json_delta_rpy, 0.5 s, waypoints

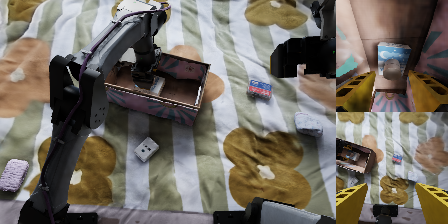R 280 -294 345, 48 -1 -88, 2 -100 2, 93. L 433 22 85, -4 -10 -99, 97 -25 -1, 62. Camera -6 -9 704, 45 -4 -89, -1 -100 3

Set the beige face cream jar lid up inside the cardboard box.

{"left": {"position": {"x": 0.7, "y": 1.6, "z": -10.1}, "rotation": {"roll": 0.3, "pitch": -0.3, "yaw": 0.1}, "grip": 0.61}}
